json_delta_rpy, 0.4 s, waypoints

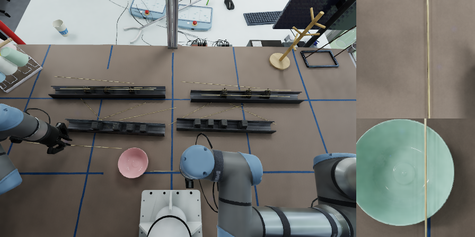R 204 -71 123, 0 0 -100, -100 0 0, 19. L 334 468 83, 0 1 -100, 100 -6 0, 19. Camera 164 -16 808, 37 -2 -93, -1 -100 2

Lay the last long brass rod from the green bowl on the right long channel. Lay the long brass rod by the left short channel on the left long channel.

{"right": {"position": {"x": -0.3, "y": -1.4, "z": -59.1}, "rotation": {"roll": 0.0, "pitch": 0.0, "yaw": -0.2}}, "left": {"position": {"x": 0.6, "y": 0.0, "z": -62.8}, "rotation": {"roll": 0.0, "pitch": 0.0, "yaw": -0.3}}}
